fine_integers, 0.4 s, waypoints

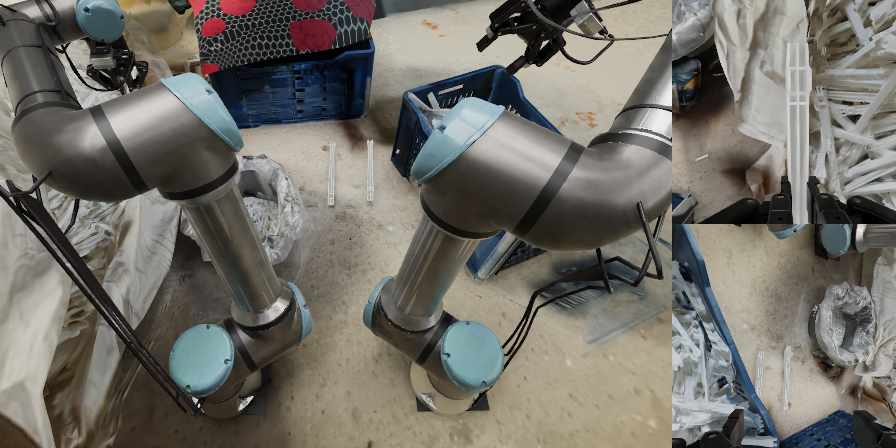R 490 -302 457, 0 58 -82, 0 82 58, 88. L 618 499 267, -1 7 -100, -21 97 7, 15. Camera -172 16 934, 53 -2 -85, -2 -100 1
48990,-30232,45669,-51,29904,9467,8760,61768,49950,26660,3342,-31188,-1137,1515

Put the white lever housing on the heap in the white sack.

48984,-30248,45651,-53,29907,9465,8742,62953,60697,14081,4799,-30756,-2064,25
